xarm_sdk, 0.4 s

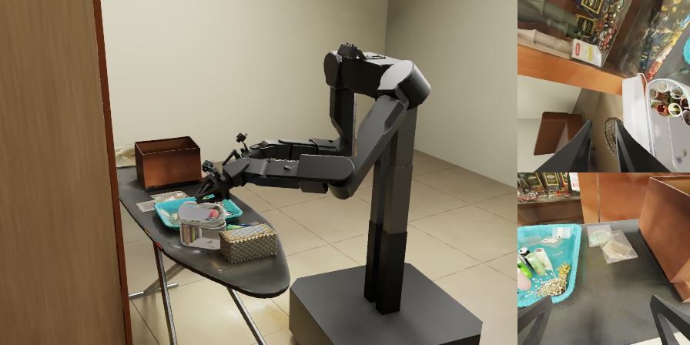R 449 -239 107, 93 -2 -36, -3 -100 -2, 99. L 655 122 157, 92 15 -37, -27 -45 -85, 23. Camera 1033 1686 823, -32 -88 -34, -94 34 0
right.set_servo_cartesian([448.6, -238.8, 107.0, -176.9, -69.0, -4.5])
right.set_gripper_position(842)
left.set_servo_cartesian([655.3, 121.7, 156.8, -113.7, -21.7, -71.4])
left.set_gripper_position(199)

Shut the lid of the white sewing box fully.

left.set_servo_cartesian([642.5, 107.1, 124.6, -119.2, -24.0, -69.4])
left.set_gripper_position(203)
